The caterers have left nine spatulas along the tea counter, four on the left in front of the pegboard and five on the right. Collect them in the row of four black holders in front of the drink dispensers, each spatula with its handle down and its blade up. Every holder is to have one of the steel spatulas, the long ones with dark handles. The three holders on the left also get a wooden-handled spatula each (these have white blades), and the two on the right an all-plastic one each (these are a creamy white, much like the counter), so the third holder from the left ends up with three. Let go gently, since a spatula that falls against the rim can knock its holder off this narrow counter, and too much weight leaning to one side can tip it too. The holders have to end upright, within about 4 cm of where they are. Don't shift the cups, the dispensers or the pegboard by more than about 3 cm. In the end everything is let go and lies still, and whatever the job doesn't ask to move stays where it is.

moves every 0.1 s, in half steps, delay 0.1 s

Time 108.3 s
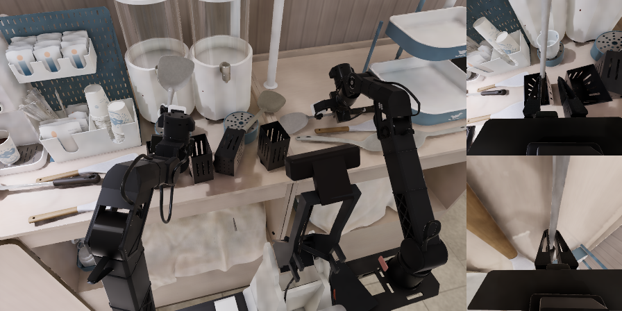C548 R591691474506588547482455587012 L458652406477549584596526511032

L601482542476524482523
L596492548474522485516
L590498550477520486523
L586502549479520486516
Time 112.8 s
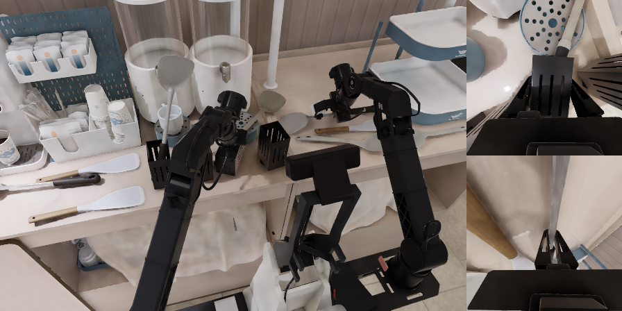C548 R591691474506588547482455587012 L499680428513582556597501477062

L510472491527498494490
L510470493529496493490
L511468496534496494490
L513466500536498493490
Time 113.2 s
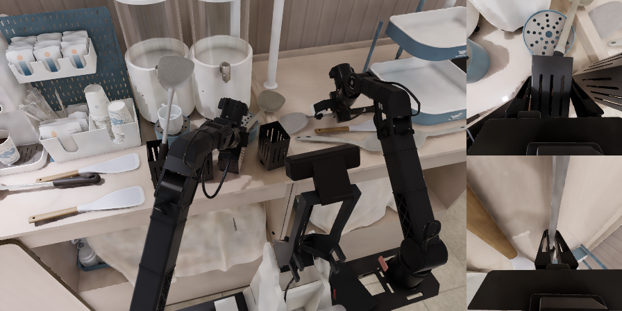C548 R591691474506588547482455587012 L501676427514571569598501480061

L511464503537496491490
L509464508537496491490
L507466508539496492490
L502468508539494492490
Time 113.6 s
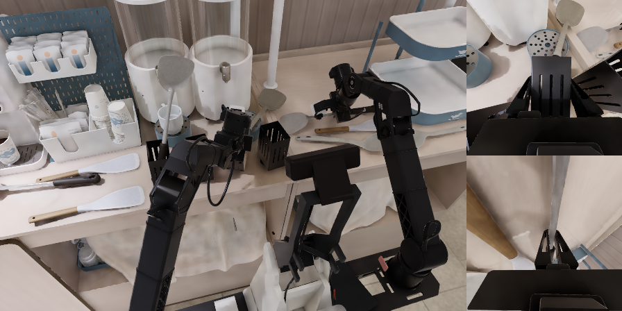C548 R591691474506588547482455587012 L503672427515553583598501481061

L500468506539494492490
L500468506538494493490
L501470504538494495490
L501474498538494495490
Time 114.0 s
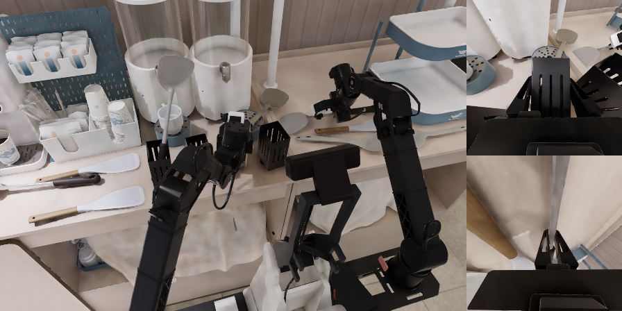C548 R591691474506588547482455587012 L503669428514531594599501485061

L503480495536496493490
L504484493534498494490
L501490491530496495490
L501494489524496497490
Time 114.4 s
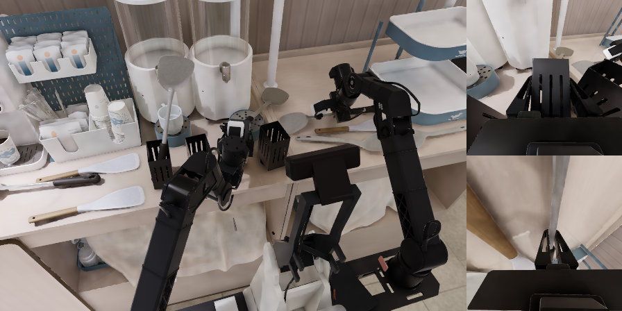C548 R591691474506588547482455587012 L503667428511509599599501489061

L501498489518498497490
L500500492514500498490
L500502494508500500490
L501504498
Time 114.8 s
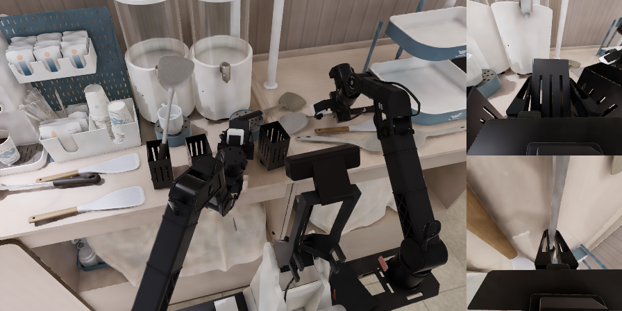C548 R591691474506588547482455587012 L503666426510496599600501490061

hold
hold
hold
hold
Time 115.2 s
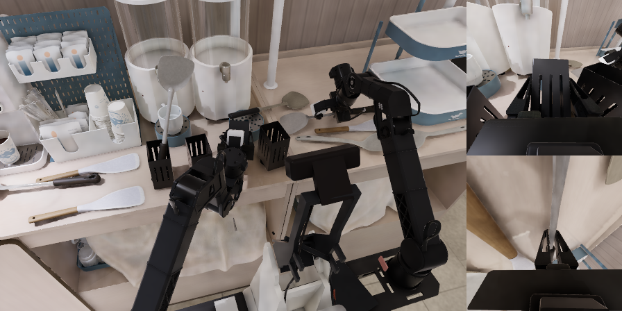C548 R591691474506588547482455587012 L503666426510495599600501490061

L500504500499492498505
L500508500499486498500
L503514497500486500500
L505518494498490501500
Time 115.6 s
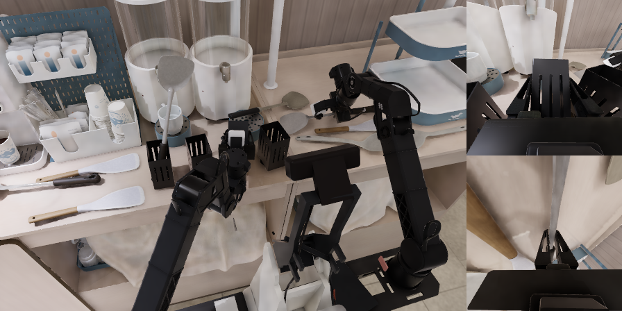C548 R591691474506588547482455587012 L503665426503494600600500497061

L507522488
L505524484
L503528476492500502500
L502532472488500502500
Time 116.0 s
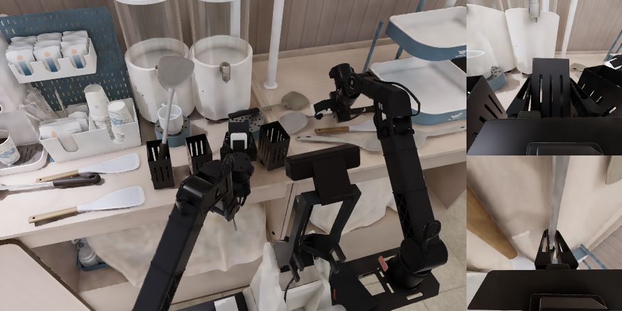C548 R591691474506588547482455587012 L503666424499492600600499501061

L503536470486500502500
L501540468486500502500
L500546466485500505500
L500550465485500505500
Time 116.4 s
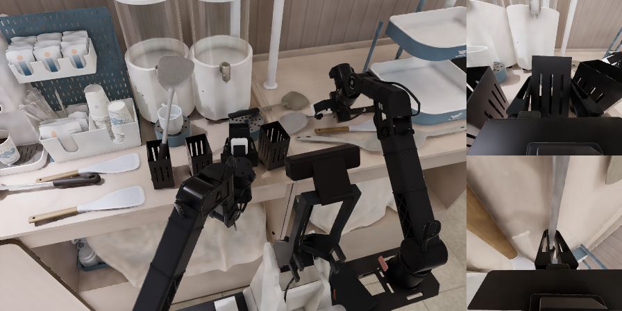C548 R591691474506588547482455587012 L503667418498496600600498501061

L500556465484502503500
L500554466484502503500
L497548478487502504500
L499550482487502506500
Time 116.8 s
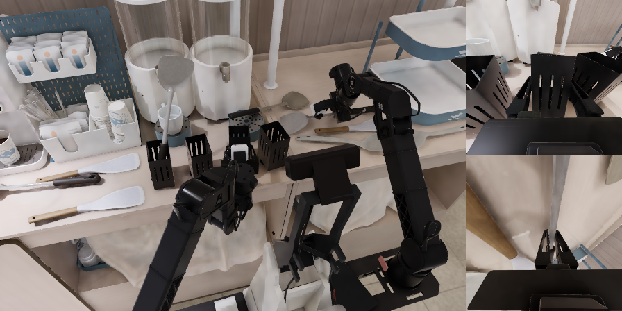C548 R591691474506588547482455587012 L504669413498500600600497502061

L499550482487500504500
L499548482487500504500
L497546484489502505500
L496536487491500505500
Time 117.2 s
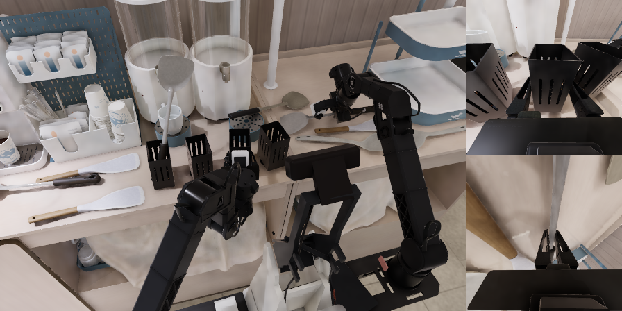C548 R591691474506588547482455587012 L504673410499505600600498501061

L496534487492500502500
L496540487490500503500
L498546486490500503500
L498546488491500505500
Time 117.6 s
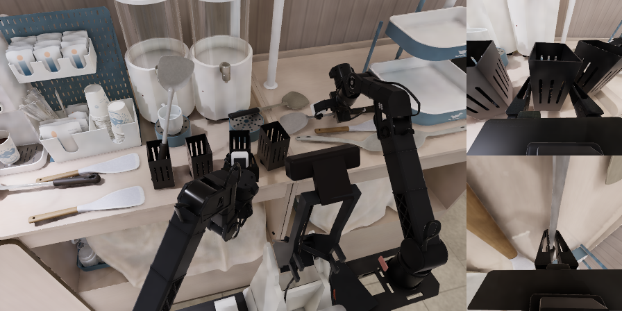C548 R591691474506588547482455587012 L504674409499506600600497502061

L498546488491502505500
L499546490491502505500
L497546490492502507500
L500500500500500500500
hold
L500504500
L500504500
L499504498
L499506498
L500504500
L500504500
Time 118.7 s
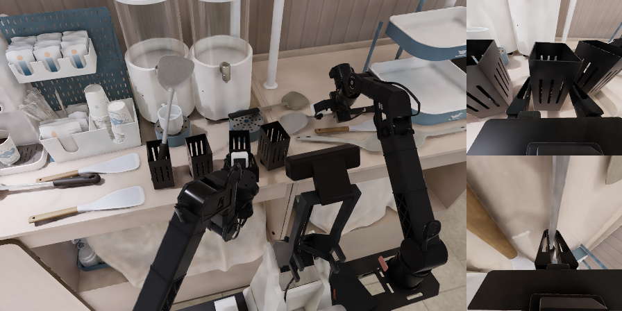C548 R591691474506588547482455587012 L504674409498506600600497502061

L500504500
L499504498
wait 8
R500500500500500500520 L498500501500490500490
R500500500500500500520 L497498503500482500490
R498474494500500500515 L500498506500478500490
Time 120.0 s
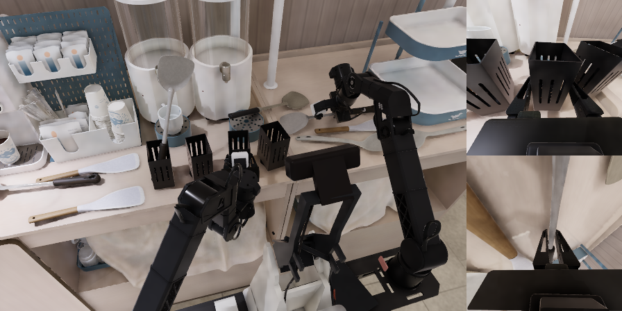C548 R591691474506588547482455587022 L503674409494506600600496506061

R498448486 L497498511500474500490
R500444485502518508500 L497500511500476500490
R502450485504534513500 L499500509500480500490
R502470480500542515500 L500500506502488499520
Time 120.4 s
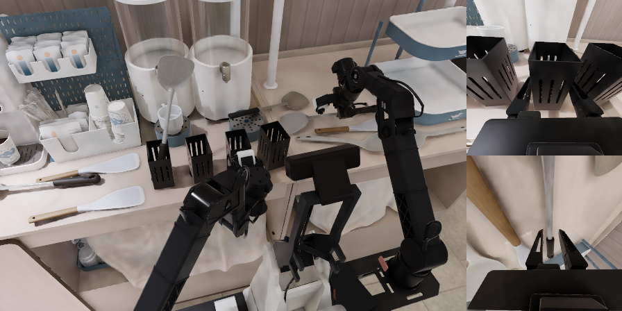C548 R592684471507589546491455589030 L503674410478507597597497522061

R501482477499546517500 L499500504502496501520
R503488476499546517500 L500496500500500500514
R505490475498546515500 L501486496
R505490475498548515500 L502482493499502496500
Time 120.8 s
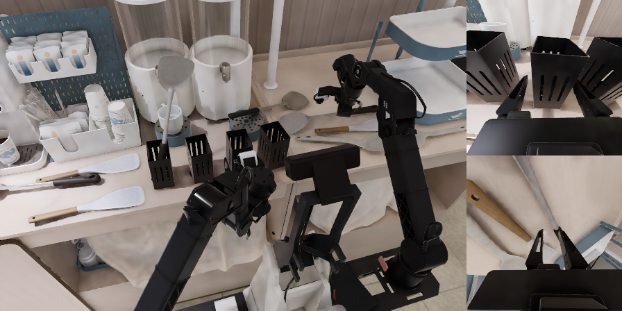C548 R594681467511590542528457586030 L503676410475509596597499525080

R503492476499548517500 L503480491499504496500
R501496477498546515500 L503476489499506496500
R503498476498548515500 L505478488499508496500
R501498477500548515505 L505478488499508496500
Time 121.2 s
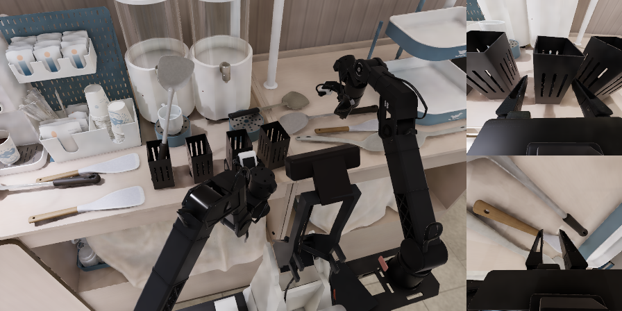C548 R595680462514592536562463570030 L504675407478513597597499522080

R503500474498548515505 L504478486497508497500
R502500472496548516506 L502476487497510497500
R503502474496548516500 L503474489496510495500
R504502478498548515505 L500474487496510495500
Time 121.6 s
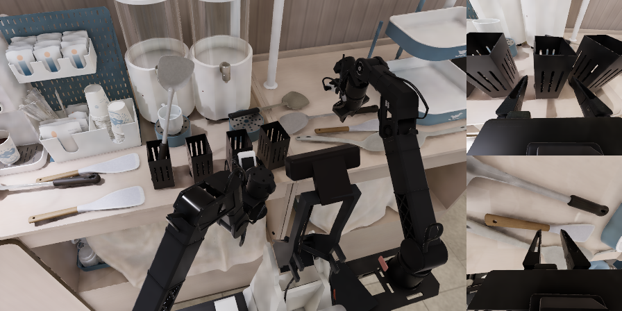C548 R596681457516594529586472542036 L505673404485518597599499516080

R503504476498548515500 L500472487497512497500
R505504475496548514500 L498470486495512497500
R505502475496548514500 L495470485495512497500
R504500480498550515506 L493466485497512497500
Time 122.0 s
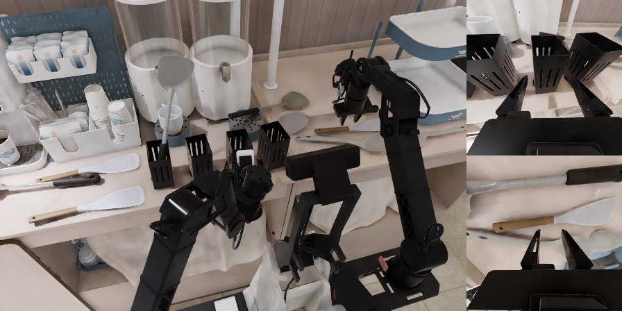C548 R597681453515596523598483509040 L505671400494524597600499507080

R504502478496550516506 L491466484495510497500
R506500477494548514506 L487466485495510497500
R504498478496548514500 L485462486497510497500
R503498482498550513500 L481464487497508497500
